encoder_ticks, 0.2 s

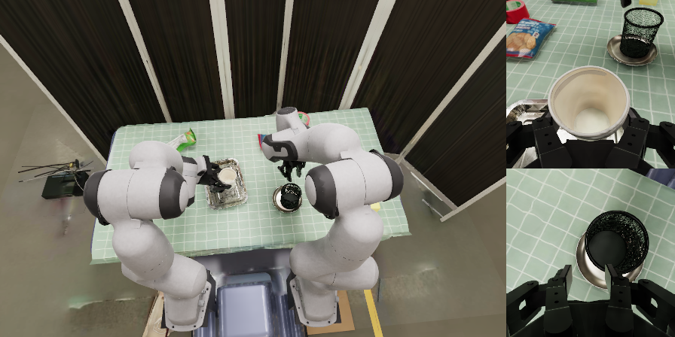R joints -13 7 23 -134 -10 121 123, 421 -201 137, -31 -16 -94, -48 88 0, 38. L joints -18 4 14 -151 -86 132 102, 420 92 123, 18 -75 -64, -97 -23 0, 64. Camera -175 -13 1234, 50 -1 -86, -3 -100 -1
1901,2128,2307,520,1929,3423,3449,38,1840,2097,2210,328,1069,3550,3212,64

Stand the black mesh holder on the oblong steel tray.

1891,2084,2300,452,1939,3454,3423,38,1840,2097,2210,328,1069,3550,3212,64
